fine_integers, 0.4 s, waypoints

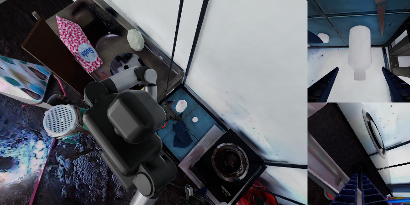R 142 -523 69, 94 0 -34, 30 -50 81, 9. L 354 -31 126, 76 -5 -65, 6 100 -1, 99. Camera 37 -144 1196, 20 22 -95, 75 -66 0
14240,-52292,6915,18993,10915,13293,915,35406,-3066,12589,608,22814,-376,9901

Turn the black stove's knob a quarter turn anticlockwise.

14261,-52387,6998,14607,14588,10303,0,35411,-3061,12584,621,22816,-389,10024
